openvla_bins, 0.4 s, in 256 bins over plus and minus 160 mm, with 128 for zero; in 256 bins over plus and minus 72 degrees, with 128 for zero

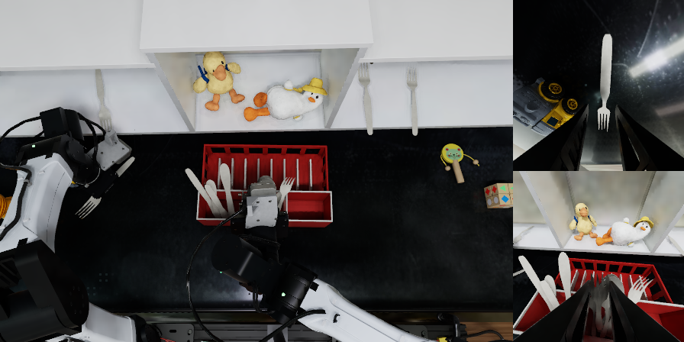R 1 39 694, -5 -77 64, 100 -6 1, 22. L -358 17 825, -10 17 98, 77 63 -3, 35. Camera 848, -2 -27 -96

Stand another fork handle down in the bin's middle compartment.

128 132 120 128 127 128 107 129 133 150 128 128 128 99
